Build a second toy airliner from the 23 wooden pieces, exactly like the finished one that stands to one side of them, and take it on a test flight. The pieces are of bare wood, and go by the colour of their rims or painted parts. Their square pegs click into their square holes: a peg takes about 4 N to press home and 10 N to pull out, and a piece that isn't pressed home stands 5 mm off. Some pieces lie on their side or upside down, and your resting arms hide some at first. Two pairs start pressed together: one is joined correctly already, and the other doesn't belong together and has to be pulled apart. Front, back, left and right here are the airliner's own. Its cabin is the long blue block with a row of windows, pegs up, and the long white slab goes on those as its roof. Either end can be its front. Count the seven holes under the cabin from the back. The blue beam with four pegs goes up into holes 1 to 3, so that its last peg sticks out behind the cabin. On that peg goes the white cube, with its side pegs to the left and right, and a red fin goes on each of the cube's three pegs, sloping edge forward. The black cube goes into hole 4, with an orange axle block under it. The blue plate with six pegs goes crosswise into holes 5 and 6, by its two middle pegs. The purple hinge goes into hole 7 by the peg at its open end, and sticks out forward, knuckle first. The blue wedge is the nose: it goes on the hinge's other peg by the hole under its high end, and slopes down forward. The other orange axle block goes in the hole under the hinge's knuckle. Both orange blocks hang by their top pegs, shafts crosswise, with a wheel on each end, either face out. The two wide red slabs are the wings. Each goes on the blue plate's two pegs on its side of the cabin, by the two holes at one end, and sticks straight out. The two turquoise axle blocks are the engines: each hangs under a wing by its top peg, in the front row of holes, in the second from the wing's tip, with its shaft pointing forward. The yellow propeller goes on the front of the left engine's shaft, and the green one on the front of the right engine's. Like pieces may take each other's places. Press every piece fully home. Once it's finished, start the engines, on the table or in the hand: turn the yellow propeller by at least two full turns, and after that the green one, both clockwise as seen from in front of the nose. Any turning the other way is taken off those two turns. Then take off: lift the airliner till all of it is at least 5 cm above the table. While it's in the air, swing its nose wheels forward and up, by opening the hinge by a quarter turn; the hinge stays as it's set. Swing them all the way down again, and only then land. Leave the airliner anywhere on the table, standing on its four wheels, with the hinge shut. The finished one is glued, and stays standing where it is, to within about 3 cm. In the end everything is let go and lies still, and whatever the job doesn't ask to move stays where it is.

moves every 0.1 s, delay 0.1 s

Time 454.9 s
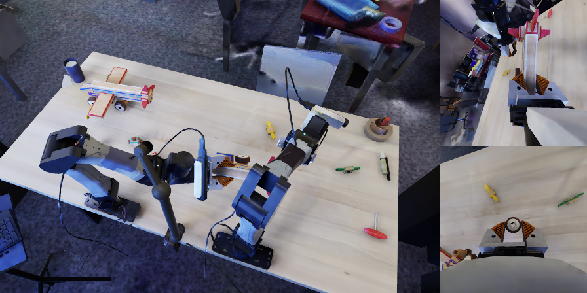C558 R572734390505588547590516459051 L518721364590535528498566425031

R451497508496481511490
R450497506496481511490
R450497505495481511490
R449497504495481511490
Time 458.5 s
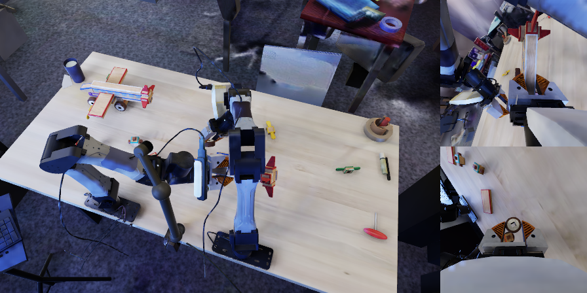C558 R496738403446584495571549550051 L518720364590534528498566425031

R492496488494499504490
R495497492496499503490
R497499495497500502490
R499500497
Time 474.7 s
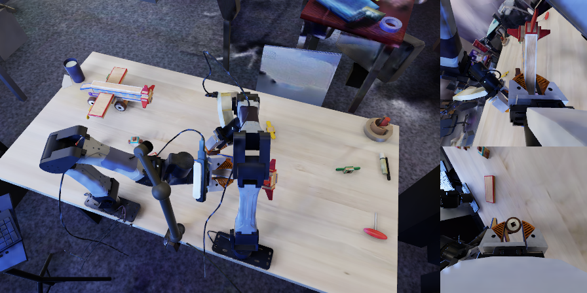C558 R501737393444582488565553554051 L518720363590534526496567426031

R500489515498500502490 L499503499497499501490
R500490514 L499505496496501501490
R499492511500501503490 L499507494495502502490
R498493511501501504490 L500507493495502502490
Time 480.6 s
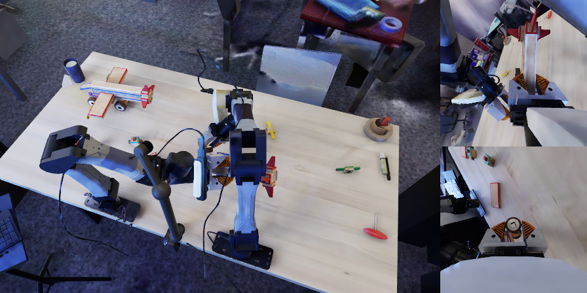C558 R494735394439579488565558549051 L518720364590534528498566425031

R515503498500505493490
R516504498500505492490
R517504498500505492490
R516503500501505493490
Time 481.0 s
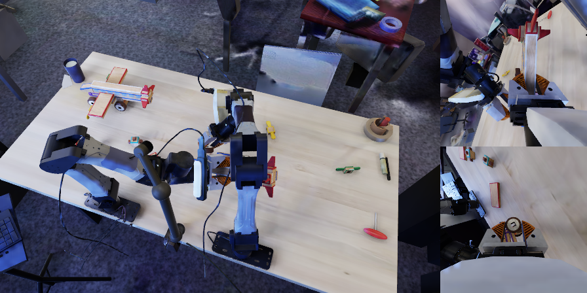C558 R495734393441580490568556547051 L518720364590534528498566425031

R514503502501504494490
R513505503501503495490
R511507503500502495490
R511507503500502496490
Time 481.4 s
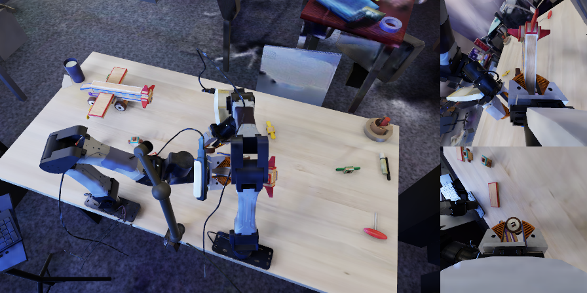C558 R496733392443582492571554546051 L518720364590534528498566425031

R511506503500501496490
R509505503500501497490
R506504502
R502503501
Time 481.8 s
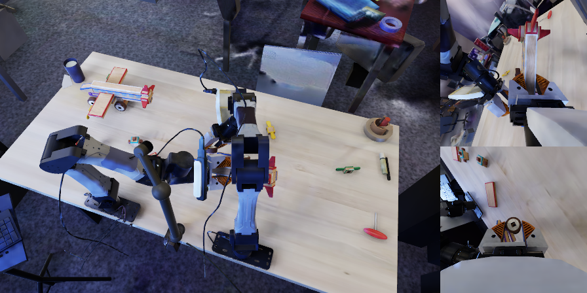C558 R498734393445583493573552545051 L518720364590534528498566425031

R501502501
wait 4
R501503500499500499490
R502505499498500499490
R502505499
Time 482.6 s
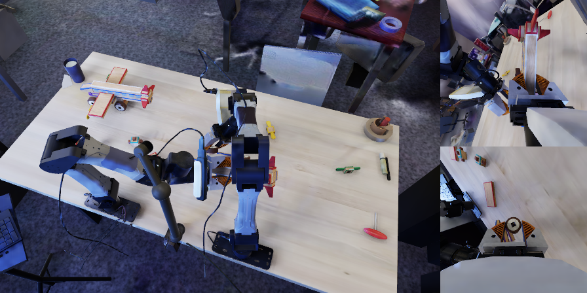C558 R499734393446584493573551545051 L518720364590534528498566425031

R501504499
R501504499
R500503499
R500503499
R500503499
R500503499
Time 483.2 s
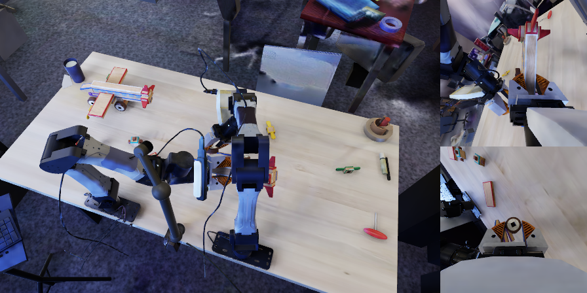C558 R499735393446584493574551545051 L518720364590534528498566425031

hold
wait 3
R500499499
R500498498499500499490
R500500496
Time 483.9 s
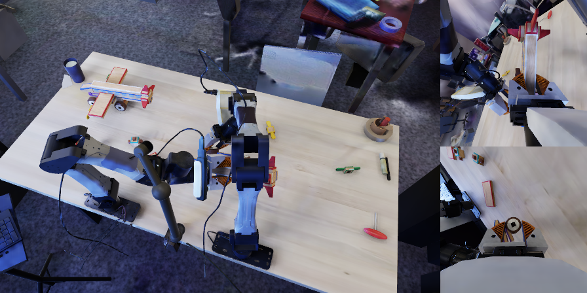C558 R500735393446584492574551544051 L518720364590534528498566425031

R499501495498500499490
R499503494497500499490
R499505492496500500490
R499505493497500500490
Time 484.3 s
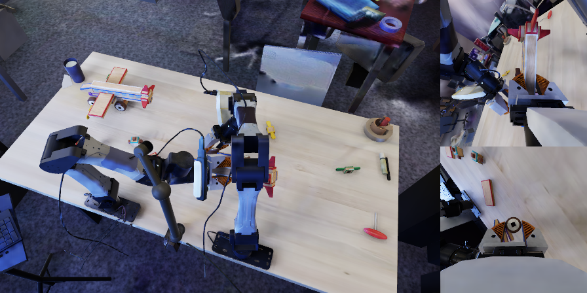C558 R500736392447584491574551543051 L518720364590534528498566425031

R498504494
R498504494
R498504494
R498504495
R498503495
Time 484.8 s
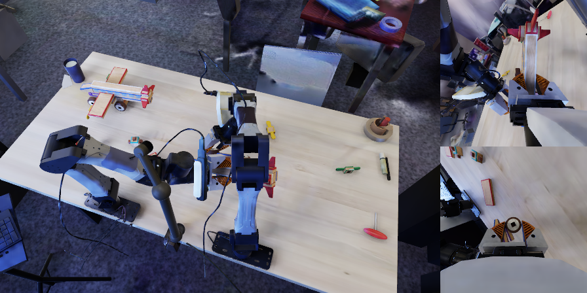C558 R500736392447584490574551543051 L518721364590534527498566425031

R499502495
R500502496
R500501496 L499499501
R500500497 L499498502
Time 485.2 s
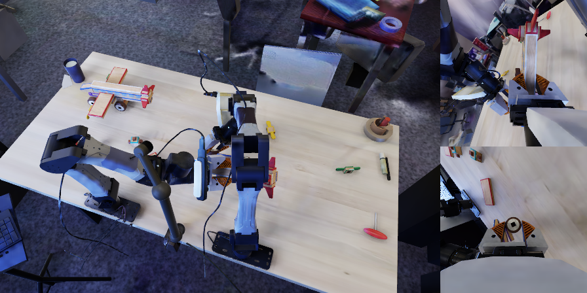C558 R500737391447584490574552543051 L518721363590535527497565424031

R499500497 L499498502
R500499498 L500497502
R500499498 L500497501
R500499498 L500497502
R500499498 L500497502
R500499498 L500497502
R500499498 L500497502
R500499498 L500497502
R500499498 L500497501
R500499498 L500497501
L500497502
R500499498 L500497502
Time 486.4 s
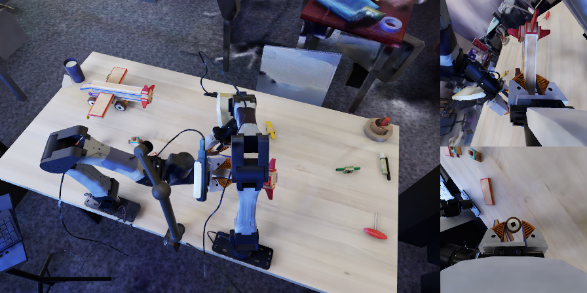C558 R500737391447584489574552542051 L518721363590535526497565424031

L500497502
L500498502
R500499498 L500497502
R500499498 L500497502
R499497499 L500498502
R499494500 L500498502
R501494500 L500498502
R503494500 L500498501
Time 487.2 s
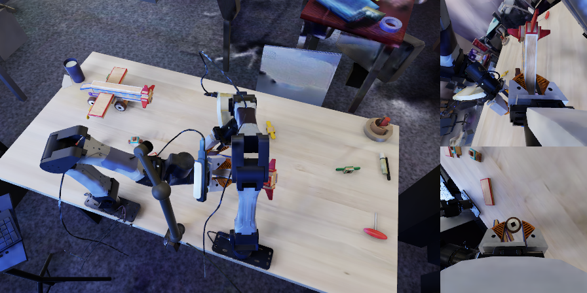C558 R500737391447584490574552542051 L518721363590535526496566425031

R503497502 L500498501
R502500503 L500498501
R499501504 L500498501
R496502505 L500498501
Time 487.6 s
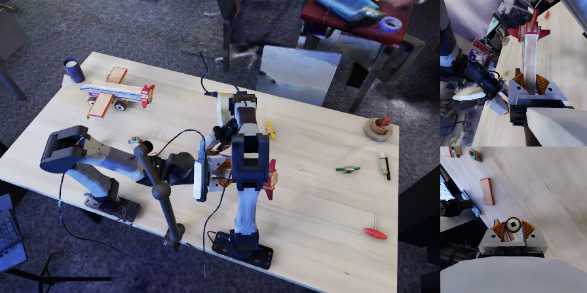C558 R500736391447584489574552542051 L518721363590535526496566425031

R494500504 L500498501
R493498503 L500498501
R495496501 L500498501
R497494499
R500495498
R503496498
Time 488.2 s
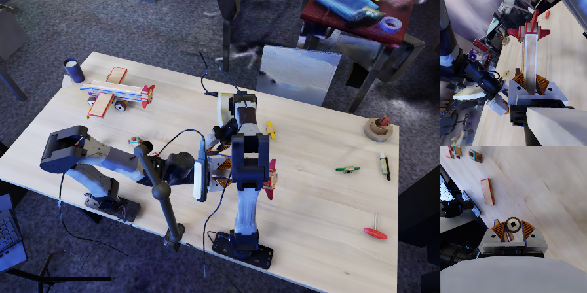C558 R500736391447584489575552541051 L518721363590535526496566425031

R503496498
R502499500
R501502501
R499502500
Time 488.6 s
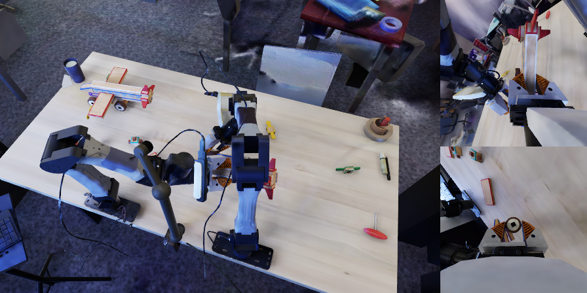C558 R500736391447584490575552542051 L518721363590535527497566425031

R497503500
R497503499
R499502498
R499502498
R499502499
hold
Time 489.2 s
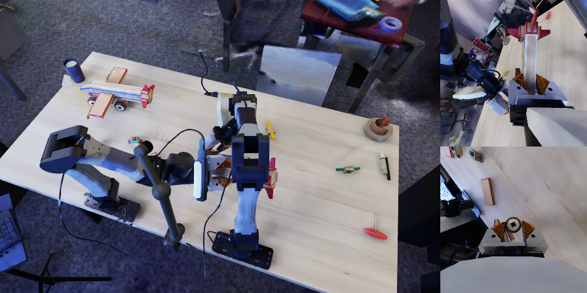C558 R500736391447584489574552542051 L518721363590534527497566425031

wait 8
R500496504
R501491509
R501487514
R501486518
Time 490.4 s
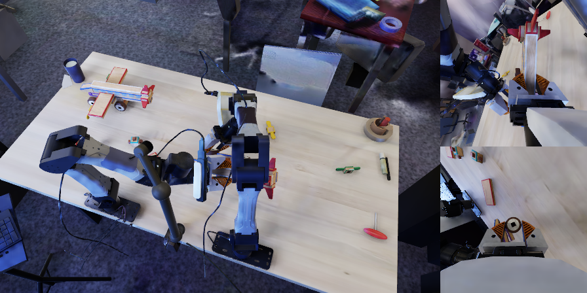C558 R500735391447584490574552542051 L518720363590533527497567426031

R501490519 L500506499497500501490
R501492518 L500510496496501502490
R501495516503500500490 L500512494495502503490
R501497516505500500490 L499512493495502503490
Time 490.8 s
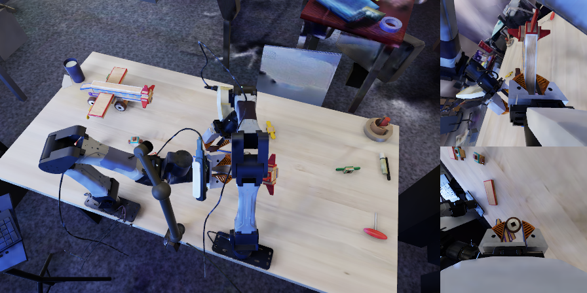C558 R500731393447584486575554539051 L518717365591530529500569428031

R501499517507500500490 L499512494495502503490
R501500517507500500490 L499512494496502504490
R501500518508500500490 L499512494497502504490
R500500519508500500490 L499511495498502504490
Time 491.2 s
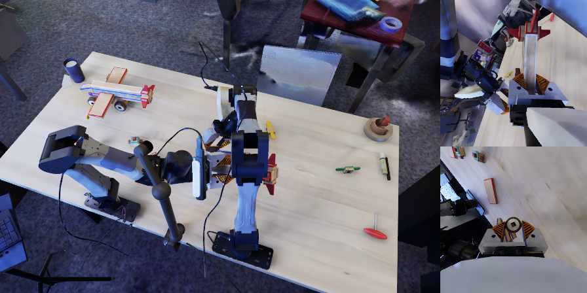C558 R500731392447584484575554538051 L518718364591531528500568426031

R500500519508500501490 L499509496499501503490
R500500519508500501490 L500507497
R500500519508500501490 L500505498
R500500518508500501490 L500504500
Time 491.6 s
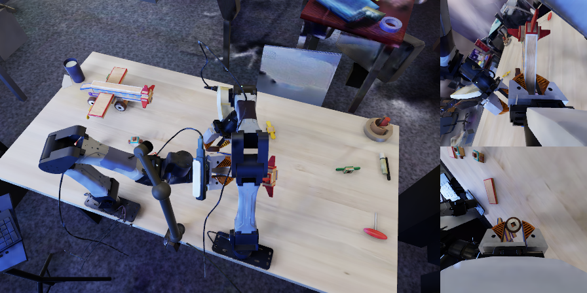C558 R500731392447584485575554539051 L518719364590533527498566425031

R500499516507500501490 L500504500
R500499513505500501490 L500502500
R500498509503500501490
R500499506
